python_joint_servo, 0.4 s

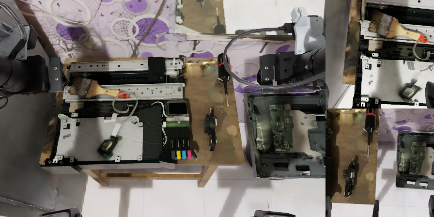R joints -5 78 96 -79 -4 -7, 296 -244 305, 48 3 -88, 6 -100 0, 98. L joints 10 79 95 -82 4 2, 287 272 293, 42 1 -91, 13 -99 5, 98. Camera -6 -5 732, 47 2 -88, 1 -100 -2
right.servo_j([-0.081, 1.362, 1.670, -1.384, -0.065, -0.130])
right.gripper.move(0.098)
left.servo_j([0.183, 1.379, 1.662, -1.423, 0.065, 0.032])
left.gripper.move(0.098)

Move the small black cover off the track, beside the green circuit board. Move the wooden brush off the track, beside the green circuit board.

right.servo_j([0.259, 1.547, 1.644, -1.190, 0.085, 0.224])
right.gripper.move(0.093)
left.servo_j([0.024, 1.572, 1.619, -1.289, -0.001, -0.748])
left.gripper.move(0.074)
